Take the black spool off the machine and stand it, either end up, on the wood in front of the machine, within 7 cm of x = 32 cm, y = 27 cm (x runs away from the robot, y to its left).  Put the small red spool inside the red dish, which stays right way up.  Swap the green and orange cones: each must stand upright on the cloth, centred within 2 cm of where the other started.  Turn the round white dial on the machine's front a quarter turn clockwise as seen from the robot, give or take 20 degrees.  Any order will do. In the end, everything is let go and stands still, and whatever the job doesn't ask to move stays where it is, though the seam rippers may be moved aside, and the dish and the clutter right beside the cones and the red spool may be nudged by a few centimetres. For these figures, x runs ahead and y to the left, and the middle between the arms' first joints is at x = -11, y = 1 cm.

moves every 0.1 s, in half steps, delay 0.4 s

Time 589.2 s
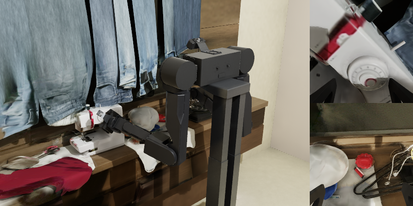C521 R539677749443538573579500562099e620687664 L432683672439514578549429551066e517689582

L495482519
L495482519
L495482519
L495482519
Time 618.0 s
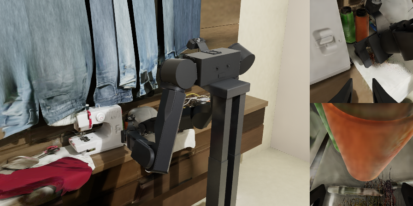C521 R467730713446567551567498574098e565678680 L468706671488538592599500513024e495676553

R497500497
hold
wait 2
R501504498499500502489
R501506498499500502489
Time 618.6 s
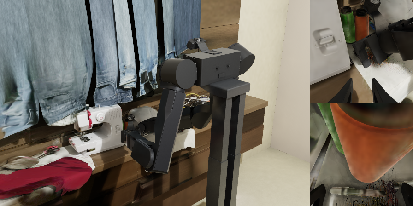C521 R466729713446567551567498574098e564677679 L468706671488538592599500513024e495676553

R503506499500500500487
R503506497501500498493
R501504496
R501504496
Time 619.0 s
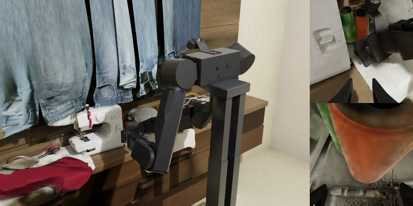C521 R466730713445566551567499574090e564677679 L468706671488538592599500513024e495676553

hold
hold
R501502498500500500482
R501502498500500500482
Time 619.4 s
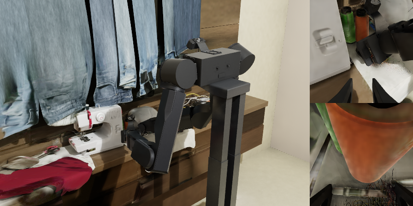C521 R466730713445567551567499574080e564677679 L468706671488538592599500513024e495676553

R501500498500500500491
R501500498500500500493
R498498499500500500493
R500498500500500500493
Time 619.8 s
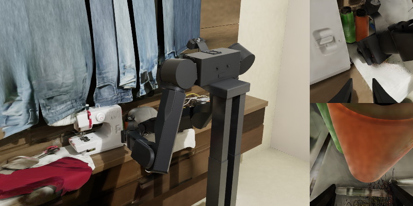C521 R466730713445567551567499574069e564677679 L468706671488538592599500513024e495676553

hold
hold
R497496501
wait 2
R504482500500494500490
R509466499500488500490
R513450505503484503504
R529456513504484501500
R544468503506470502490
R549476488506458502490e592504564
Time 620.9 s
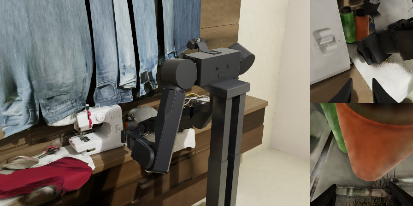C521 R465728711445568548566500576069e565678680 L468706671488538592599500513024e495676553

R568492485504452500504e601498572
R570498483506446500500
R570500479502448501490
R567502476503448499490
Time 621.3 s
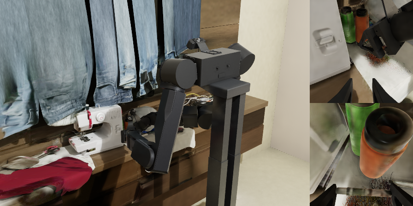C521 R467720710437567539553500585069e573679685 L468706671488538592599500513024e495676553

R552508485503462499504
R540518496503476499500
R521520501503486499490
R516528508503494497490
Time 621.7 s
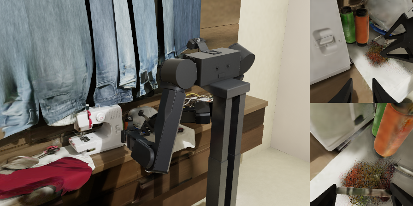C521 R480720702426567509513501599069e592677698 L468706671488538592599500513024e495676553

R517538513501498496504
R518544515
R518542515502502494490
R515538510502502494490
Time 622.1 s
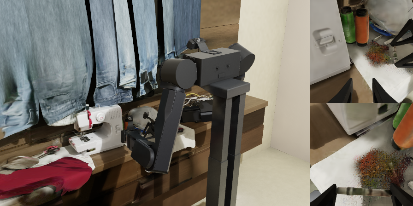C521 R485722698424565497496500600069e597675703 L468706671488538592599500513024e495676553

R513526505502500494504
R511518506
R507510505503500499490
R507510505
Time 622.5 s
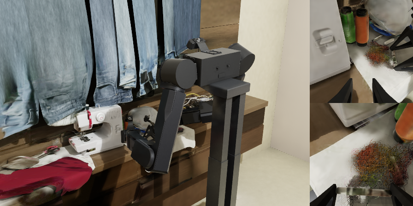C521 R486727699424565497496500600069e597675703 L468706671488538592599500513024e495676553

R507510503501498496504
R507510503
R507508503501500498490
R505504504
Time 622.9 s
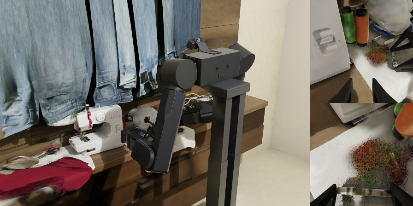C521 R486728699425566497496500600069e597675703 L468706671488538592599500513024e495676553

R503502503500500500504
hold
R503502503501500498490
hold
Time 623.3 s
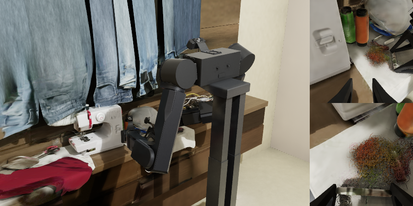C521 R487729699425566497496500600069e597675703 L468706671488538592599500513024e495676553

R502500501500500500504
R502500501500500500514
R502500501500500500514
R501500503500500500510
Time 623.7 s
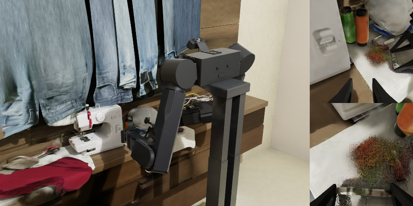C521 R487730699425566497496500600069e597675703 L468706671488538592599500513024e495676553

hold
hold
hold
hold
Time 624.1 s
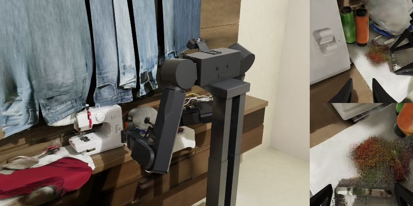C521 R487730699425567497496500600081e597675703 L468706671488538592599500513024e495676553

L513512511
L526522522500504500500
R513480500 L554542544499510497500
R523462502 L568554557498514499500
R537438520500512511500 L569550566501514498500
R546434530499522519500 L564550562501512498500
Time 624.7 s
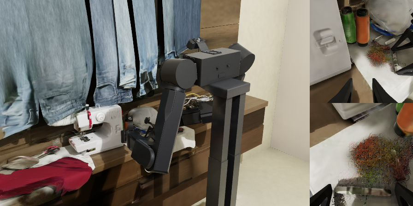C521 R487730699425567497496500600081e598675703 L468707671488537592599501513024e496677554

R565438548500532523500 L550544550501510498500
R575436568500540528500 L542538543499508497500
R578434576504544529500 L523522530499506502500
R579434574507544528500 L516510525
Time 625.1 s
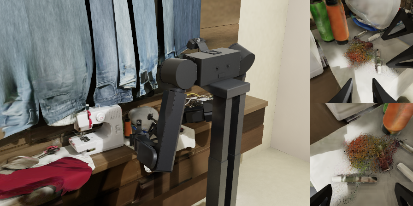C521 R493724703425566502501498600081e605674704 L481716680495538592600501505024e499681561

R572438565507540526500 L506504517
R568442564510536525500e555508450 L501498513
R554452554510530519500e539508457 L500494513
R545462545505526515500 L500494513
